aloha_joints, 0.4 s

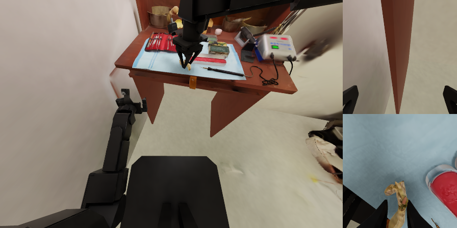R joints -106 17 110 -90 -115 -27 72, 583 -33 22, 0 1 -100, 64 -77 -1, 23. L joints -4 -5 0 106 5 -1 -32, 559 222 -171, 94 -2 -34, -3 -100 -1, 100. Torso joints 200. Base. Camera 217 27 254, 50 -1 -87, 0 -100 1
[-0.064, -0.092, 0.007, 1.849, 0.085, -0.012, -0.560, 1.00, -1.852, 0.288, 1.925, -1.562, -2.000, -0.479, 1.262, 0.23, 0.200, 0.000, 0.000, 0.000]

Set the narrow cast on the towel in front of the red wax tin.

[-0.064, -0.092, 0.007, 1.849, 0.085, -0.012, -0.560, 0.99, -1.851, 0.288, 1.928, -1.563, -1.992, -0.475, 1.262, 0.42, 0.200, 0.000, 0.000, -0.001]
